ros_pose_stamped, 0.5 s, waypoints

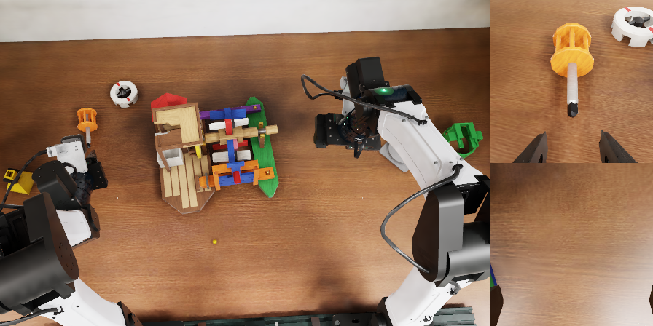R 391 -190 106, 16 13 -98, -3 -99 -13, 94. L 398 380 51, 85 13 -51, 15 -99 0, 35. Camera 19 32 914, 37 -2 -93, -4 -100 0
right_pose: {position: {x: 0.3907, y: -0.1897, z: 0.1059}, orientation: {x: -0.994, y: 0.022, z: -0.081, w: 0.065}}
right_gripper: {position: 0.0942}
left_pose: {position: {x: 0.3981, y: 0.3799, z: 0.0506}, orientation: {x: -0.865, y: -0.065, z: -0.495, w: 0.038}}
left_gripper: {position: 0.0352}

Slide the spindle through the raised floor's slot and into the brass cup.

right_pose: {position: {x: 0.3923, y: -0.2480, z: 0.0769}, orientation: {x: -0.940, y: 0.304, z: -0.119, w: -0.096}}
right_gripper: {position: 0.0949}
left_pose: {position: {x: 0.3981, y: 0.3799, z: 0.0506}, orientation: {x: -0.865, y: -0.065, z: -0.496, w: 0.038}}
left_gripper: {position: 0.0360}
